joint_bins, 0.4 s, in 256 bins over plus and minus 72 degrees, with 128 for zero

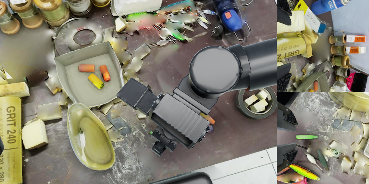R joints -88 -44 104 -128 -153 40 -74, 245 -98 73, 0 0 -100, 60 -80 0, 29. L joints 19 9 28 -154 -13 72 -55, 374 331 144, 79 -22 -57, -26 -96 0, 82. Camera 167 -3 767, 30 -8 -95, -26 -97 0

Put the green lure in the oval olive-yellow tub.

134 137 130 142 138 130 135 88 128 128 128 128 128 128 128 255
